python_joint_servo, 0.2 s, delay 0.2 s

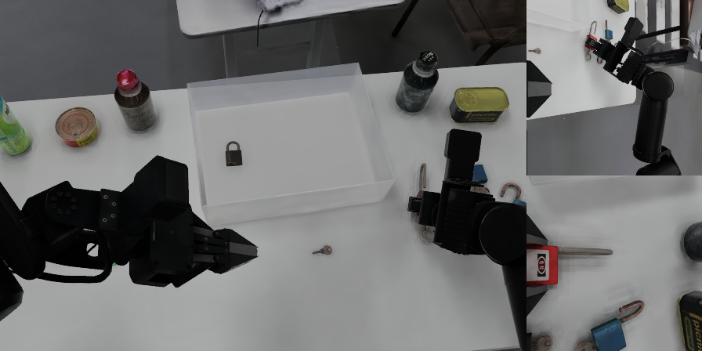R joints -13 -10 0 -87 -42 65 -36, 513 -286 19, 48 -13 -87, -27 -96 0, 38. L joints -55 67 -64 -128 53 29 -39, 353 57 306, -2 -83 -56, -100 3 -1, 0. Camera 142 55 870, 48 -5 -88, -11 -99 0
right.servo_j([-0.231, -0.178, -0.009, -1.527, -0.733, 1.141, -0.624])
right.gripper.move(0.038)
left.servo_j([-0.952, 1.174, -1.124, -2.228, 0.927, 0.513, -0.676])
left.gripper.move(0.000)

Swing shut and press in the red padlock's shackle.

right.servo_j([-0.185, -0.327, 0.045, -1.797, -0.926, 1.284, -0.634])
right.gripper.move(0.026)
